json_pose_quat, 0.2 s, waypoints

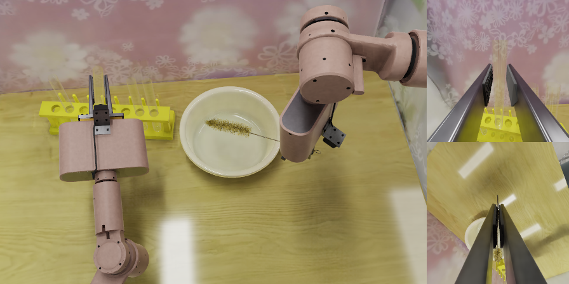R 412 -152 216, -4 -11 -99, -80 59 -4, 2. L 565 225 255, 99 8 10, 10 -98 -19, 19. Camera 66 49 951, 46 -4 -89, -8 -100 0
{"right": {"position": [0.412, -0.152, 0.216], "rotation": [0.041, 0.448, -0.892, 0.042], "gripper": 0.002}, "left": {"position": [0.565, 0.225, 0.255], "rotation": [0.102, -0.671, 0.040, -0.733], "gripper": 0.019}}

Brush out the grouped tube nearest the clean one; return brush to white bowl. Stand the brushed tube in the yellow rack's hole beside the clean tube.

{"right": {"position": [0.440, -0.153, 0.185], "rotation": [0.040, 0.453, -0.890, 0.027], "gripper": 0.000}, "left": {"position": [0.589, 0.260, 0.263], "rotation": [0.094, -0.696, -0.027, -0.712], "gripper": 0.007}}
